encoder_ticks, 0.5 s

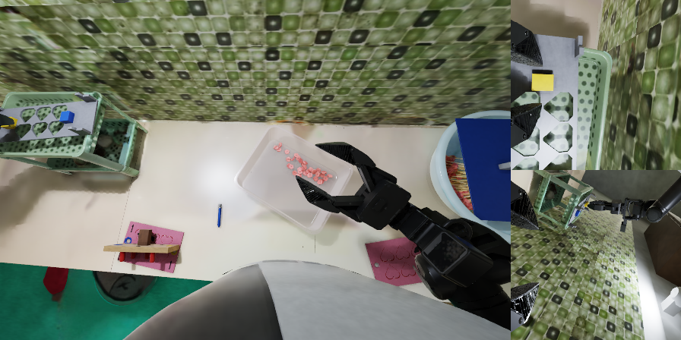R joints 35 -31 9 -120 3 -42 30, 249 -23 277, 42 89 17, 75 -45 49, 62. L joints 112 74 110 -86 80 58 -19, 336 691 235, 42 5 -90, 12 -99 0, 43. Camera 144 44 607, 26 8 -96, 6 -100 -6
2444,1700,2154,682,2088,1565,2390,62,3326,2890,3299,1065,2961,2707,1828,43

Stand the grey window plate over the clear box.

2444,1700,2154,682,2088,1565,2390,62,3329,2908,3286,1083,2960,2693,1833,37
